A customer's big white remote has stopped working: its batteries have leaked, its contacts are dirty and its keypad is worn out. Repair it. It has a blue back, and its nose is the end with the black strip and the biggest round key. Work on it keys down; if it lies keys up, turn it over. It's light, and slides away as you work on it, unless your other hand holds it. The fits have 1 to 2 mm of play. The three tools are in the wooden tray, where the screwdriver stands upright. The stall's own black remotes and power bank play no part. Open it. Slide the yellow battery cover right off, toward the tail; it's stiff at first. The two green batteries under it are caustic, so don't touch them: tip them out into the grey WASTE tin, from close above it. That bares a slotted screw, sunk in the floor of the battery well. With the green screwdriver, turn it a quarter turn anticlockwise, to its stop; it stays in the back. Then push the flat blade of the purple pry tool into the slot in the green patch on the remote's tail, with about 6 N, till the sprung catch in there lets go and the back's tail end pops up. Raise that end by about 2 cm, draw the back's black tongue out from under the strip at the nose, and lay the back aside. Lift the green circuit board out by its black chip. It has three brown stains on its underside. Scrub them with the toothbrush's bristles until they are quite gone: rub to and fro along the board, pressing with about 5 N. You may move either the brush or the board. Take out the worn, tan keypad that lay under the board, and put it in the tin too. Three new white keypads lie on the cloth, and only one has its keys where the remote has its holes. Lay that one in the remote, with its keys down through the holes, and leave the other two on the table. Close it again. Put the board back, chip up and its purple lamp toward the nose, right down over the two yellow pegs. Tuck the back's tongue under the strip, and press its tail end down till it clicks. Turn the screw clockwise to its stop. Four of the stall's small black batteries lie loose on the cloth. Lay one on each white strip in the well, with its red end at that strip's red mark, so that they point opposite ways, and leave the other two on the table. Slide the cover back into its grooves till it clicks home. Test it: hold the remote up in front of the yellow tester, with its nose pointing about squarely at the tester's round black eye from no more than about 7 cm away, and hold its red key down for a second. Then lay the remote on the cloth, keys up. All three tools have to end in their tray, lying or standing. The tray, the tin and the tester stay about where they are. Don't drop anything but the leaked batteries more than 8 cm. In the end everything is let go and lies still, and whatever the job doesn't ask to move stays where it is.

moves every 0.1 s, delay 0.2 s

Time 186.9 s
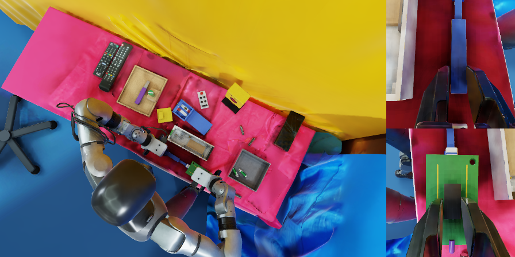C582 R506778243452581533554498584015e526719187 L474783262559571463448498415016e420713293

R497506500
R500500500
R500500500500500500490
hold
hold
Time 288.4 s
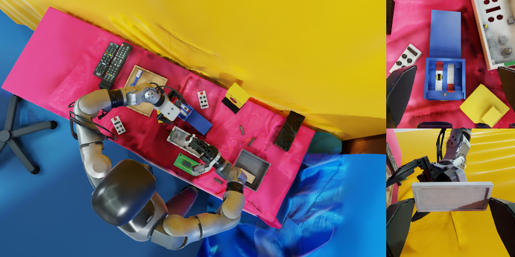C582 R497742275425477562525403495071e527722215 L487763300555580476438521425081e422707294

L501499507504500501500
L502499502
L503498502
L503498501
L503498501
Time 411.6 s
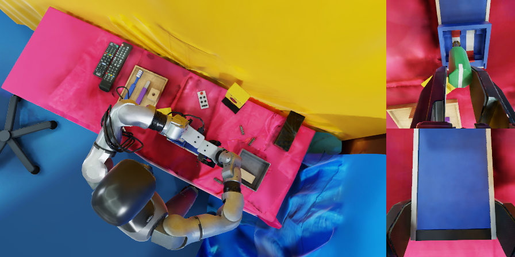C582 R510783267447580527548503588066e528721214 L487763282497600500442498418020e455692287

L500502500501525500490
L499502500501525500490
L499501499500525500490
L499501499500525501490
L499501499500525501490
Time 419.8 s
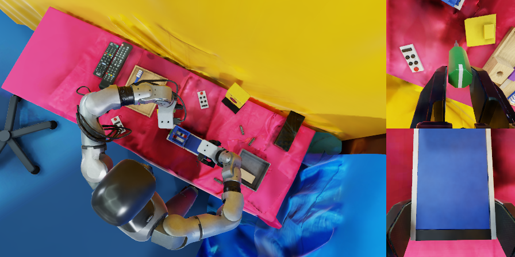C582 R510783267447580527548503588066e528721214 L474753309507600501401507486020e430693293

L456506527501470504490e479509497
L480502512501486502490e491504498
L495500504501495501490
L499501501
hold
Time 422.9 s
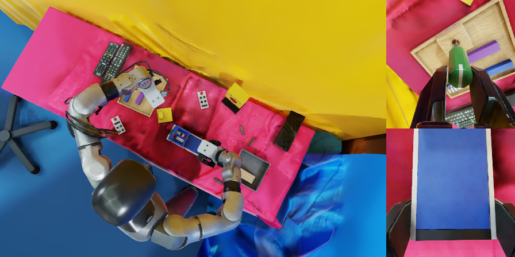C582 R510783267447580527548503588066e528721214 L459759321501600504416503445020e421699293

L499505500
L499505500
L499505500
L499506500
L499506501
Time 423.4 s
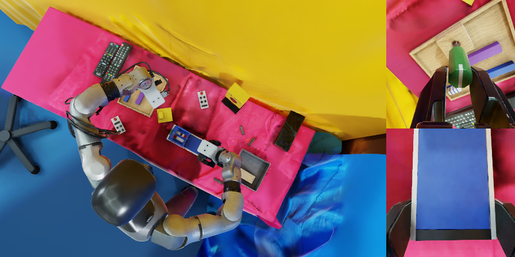C582 R510783267447580527548503588066e528721214 L459761322501600504417503445020e422700294

L499505501
L499505501
L499505501
L499506501
L499506501
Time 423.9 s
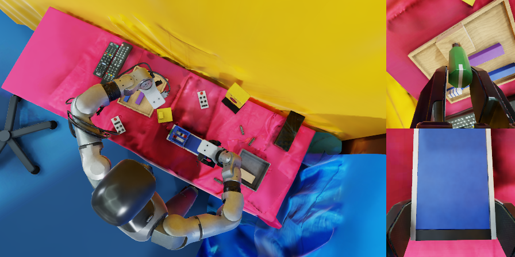C582 R510783267447580527548503588066e528721214 L459763322501600504416503445020e422701294

L499504501
L499504501
L499505501
L499506501
L499506501
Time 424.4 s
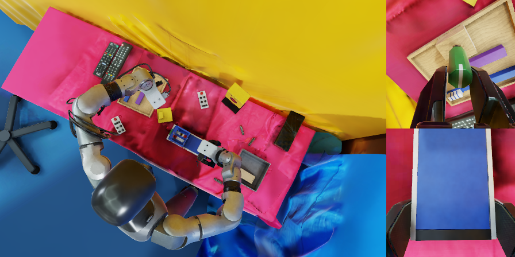C582 R510783267447580527548503588066e528721214 L459765322501600504416503445020e423702294

L498504501
L498502501
hold
L498501501
L498501501
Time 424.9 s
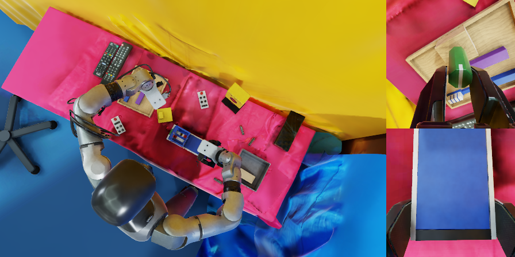C582 R510783267447580527548503588066e528721214 L459767322501600504416503445020e423703294

hold
hold
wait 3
L500500500500501499525
L500500500500500499525
L500500500500500500521
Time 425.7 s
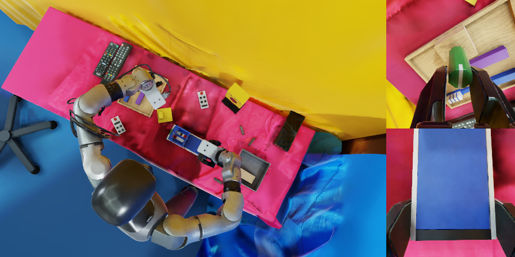C582 R510783267447580527548503588066e528721214 L459767322500600504416502445022e423703294

hold
hold
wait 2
L500483499
L499467498
L504463484499494496500
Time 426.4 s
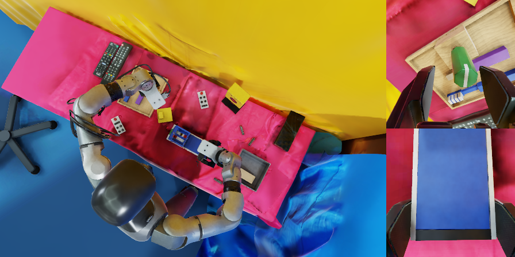C582 R510783267447580527548503588066e528721214 L459766322501600504416503446044e423702294

L508469470496487493500
L509482467494484492500
L508490473494485492500
L507495480495487493500
L507498484496485492500
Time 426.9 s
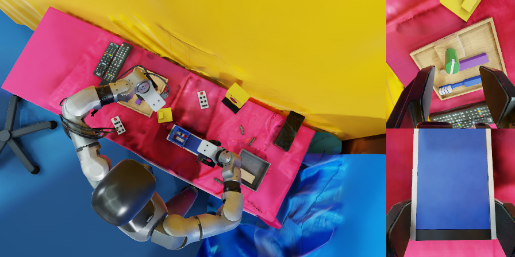C582 R510783267447580527548503588066e528721214 L460755315506600501425505434044e417697292

L507503486496483491500
L505508488495481490500
L503512489494481490500
L504513491494481490500
L504513492494482491500
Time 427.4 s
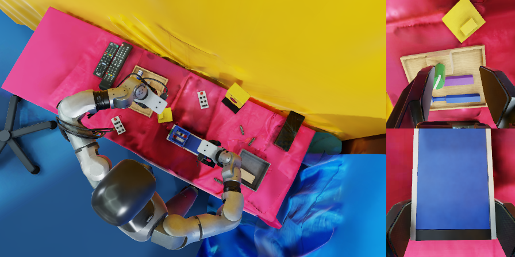C582 R510783267447580527548503588066e528721214 L462757309519598498448508415044e414697291

L504508494496487493500
L503507495497488494500
L503507495497488493500
L503508494496488494500
L503507494496489494500
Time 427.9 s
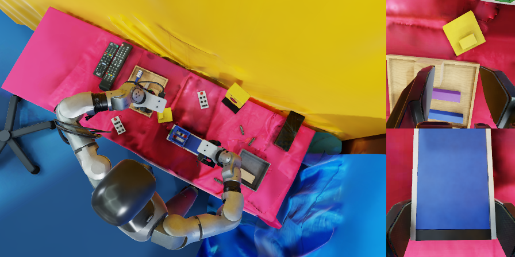C582 R510783267447580527548503588066e528721214 L463762306530596498469507405044e412699290

L504507494497490494500
L503507494497490494500
L504505495497491494500
L503504496497492495500
L503504496498493495500
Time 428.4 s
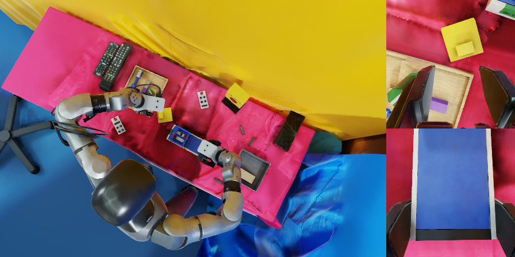C582 R510783267447580527548503588066e528721214 L463766305536593499484505401044e410701290

L503503497498493495500
L503503496498494496500
L503503496498494496500
L502503496498494496500
L502503496498494496500
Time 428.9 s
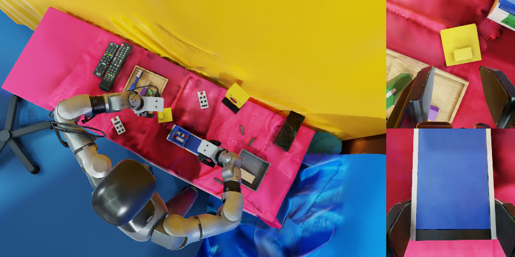C582 R510783267447580527548503588066e528721214 L464768304541591500495503400044e409702289

L502503497498494496500
L502503496498494496500
L502503496498494496500
L502503496498494496500
L501504496498494497500
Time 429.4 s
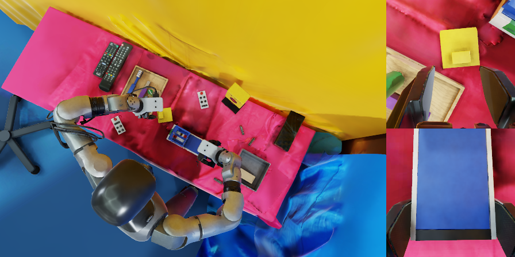C582 R510783267447580527548503588066e528721214 L465770303545589502504500400044e409703289

L501503497498495497500
L500502497498497498500
L500500498
hold
L499500498
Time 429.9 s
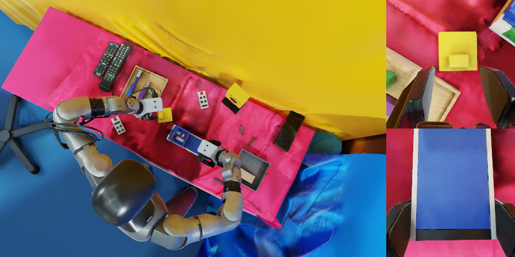C582 R510783267447580527548503588066e528721214 L465771302548588504510498401044e408704288

L499500498
L498500499
L498501498
L499501498
L499501498
hold
L499500498
L499500498
hold
L499500498
L499500498
L500500498
hold
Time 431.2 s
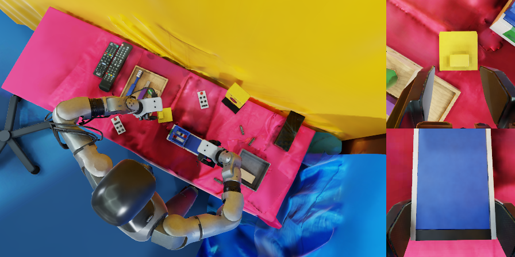C582 R510783267447580527548503588066e528721214 L465771302548587504511498401044e408703288

hold
hold
R500500500500500500516
R500500500500501500516
R500500500500501500514
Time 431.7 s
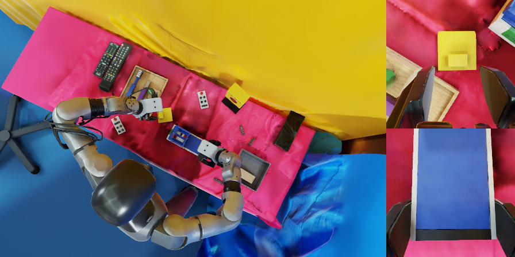C582 R510783267447580527548503588066e528721214 L465771302548587503511498401044e408703288

hold
R501501499
hold
hold
R503481497
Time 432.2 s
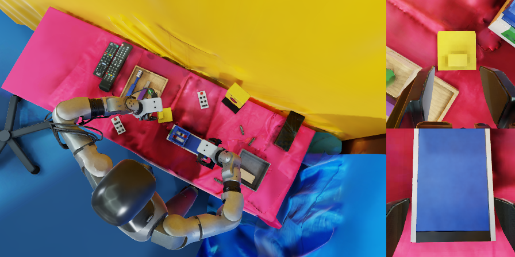C582 R510782267447580527548502588081e528720214 L465771302548587503511498401044e408703288

R506460496
R504448497500500501460
R497448499500499502460
R495451499500499502460
R496451499499500501473
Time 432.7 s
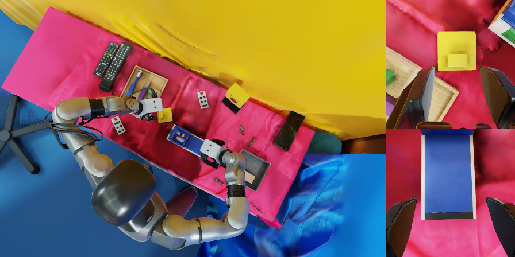C582 R512770266448581528549501587058e531713211 L465771302548587503511498401044e408703288

R497468499499500501485
R498486499499500501495
R499498499
hold
hold
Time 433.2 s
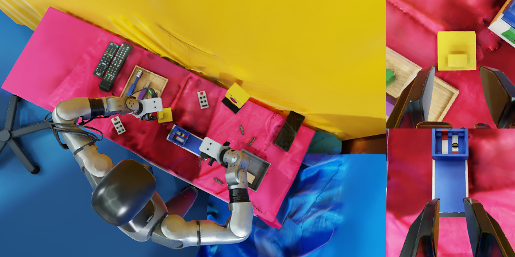C582 R511755266447580527548502588021e532706209 L465771302548587503511498401044e408703288

hold
hold
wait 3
R507507493499502498500e500500494
R522524472497504492500e500499478
R536541445495505486500e498495461
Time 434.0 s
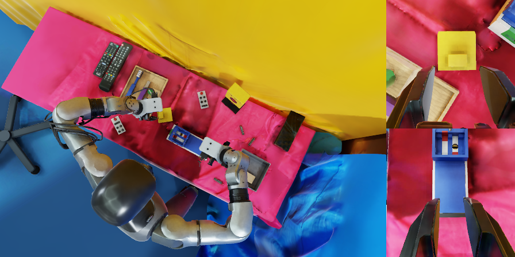C582 R512755266447580527549503587021e532705206 L465771302548587503511498401044e408703288

R538548423492503483500e495490453
R526541420491500486500e492486457
R511526439493498491500e492488471
R501513469497497496500e496494487
R497505489499497499500
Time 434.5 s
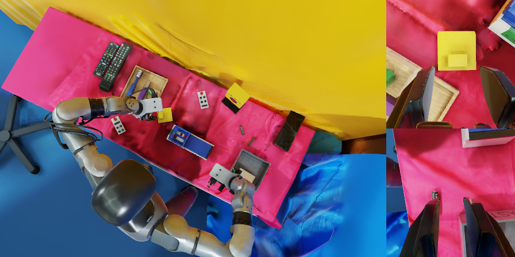C582 R526771237466592521556502583021e531702193 L465771302548587503511498401044e408703288

R498504496
R498503496
R499503496
R498503497
R499503496
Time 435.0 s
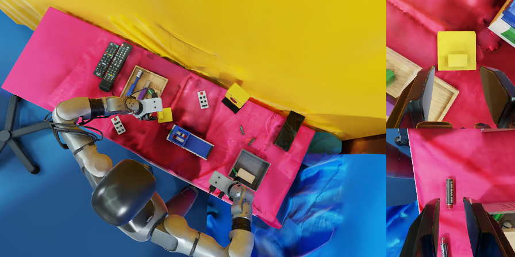C582 R526772236466592520554501584021e530701190 L465771302548587503511498401044e408703288

R499503496
R499503496
R499503496
R499503496
R499502497
R499501499
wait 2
R500505500
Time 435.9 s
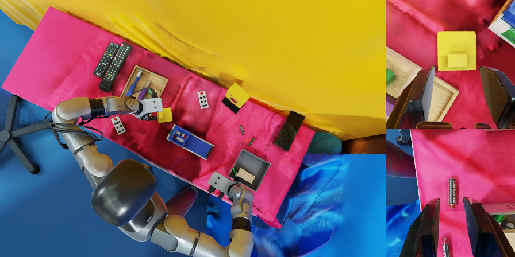C582 R525772235466592520554502584021e530701190 L465771302548587503511498401044e408703288

R501509500
R501512500
R501512500
R501510500
R501509500
R500508500
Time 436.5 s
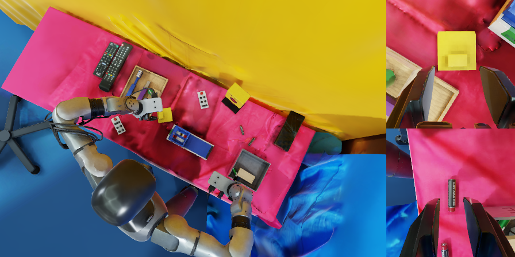C582 R526776235466592519554502584021e530703191 L465771302548587503511498401044e408703288

R499508500
R499507500
R499507499
R499506499
R499506499
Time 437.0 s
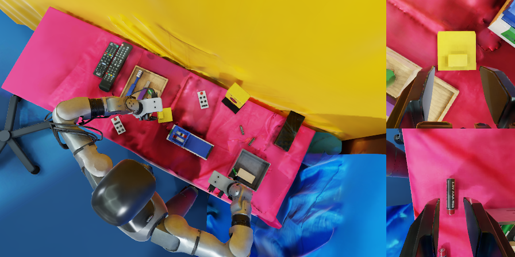C582 R526779235466592519554502584021e531705192 L465771302548587503511498401044e408703288

R499505500
R498505500
R498505500
R498506499
R499506499
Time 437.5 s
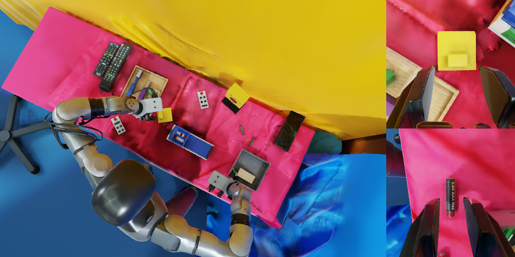C582 R526781235466592519554502584021e531707193 L465771302548587503511498401044e408703288

R499506500
R498504500
R498504499
R498504499
R499504499
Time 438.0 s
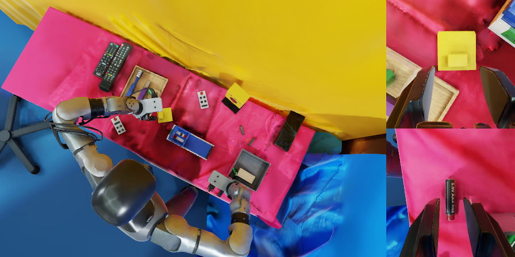C582 R526783236466592520554502584021e531708194 L465771302548587503511498401044e408703288

R499503500
R499502499
R498501499
R498501499
hold
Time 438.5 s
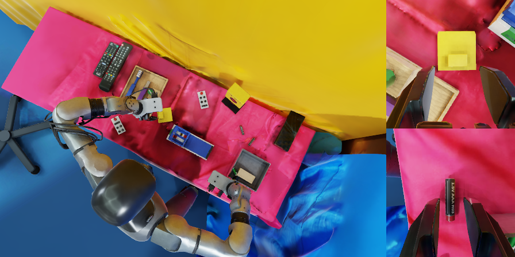C582 R526783236467592520554502584021e531709194 L465771302548587503511498401044e408703288

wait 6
R499500500500500500478
R499500500500500500478
R500500500500500500490
R501500500500501500491
R501500500500501500491
